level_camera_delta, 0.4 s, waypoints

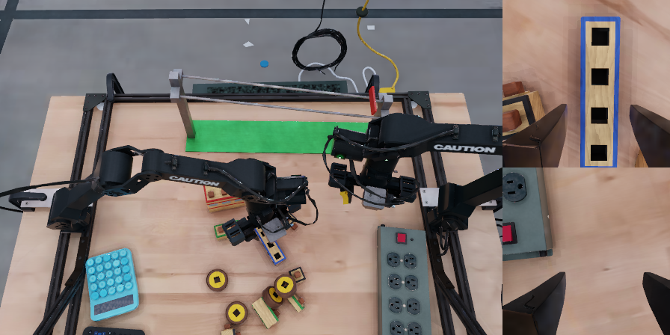R 242 893 315, -5 97 -25, -98 0 22, 56. L 21 970 265, 14 96 -23, -87 1 -50, 45. Camera 1023, -1 91 41, 100 1 0

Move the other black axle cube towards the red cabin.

R500500500500500500501 L495495471500502500506
